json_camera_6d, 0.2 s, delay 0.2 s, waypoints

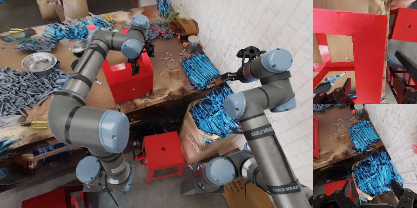R 368 -116 832, 0 6 100, 100 0 0, 87. L -144 -202 996, -25 49 84, 31 86 -41, 87. Camera 1061, 2 -51 -86
{"right": {"position": [0.368, -0.116, 0.832], "rotation": [-0.003, -0.998, 0.056, 1.000, -0.004, -0.004], "gripper": 0.087}, "left": {"position": [-0.144, -0.202, 0.996], "rotation": [0.916, -0.163, 0.365, 0.315, 0.858, -0.406], "gripper": 0.087}}

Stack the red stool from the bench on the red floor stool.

{"right": {"position": [0.368, -0.116, 0.832], "rotation": [-0.003, -0.998, 0.056, 1.000, -0.004, -0.004], "gripper": 0.087}, "left": {"position": [-0.160, -0.173, 1.046], "rotation": [0.916, -0.165, 0.365, 0.316, 0.858, -0.405], "gripper": 0.087}}
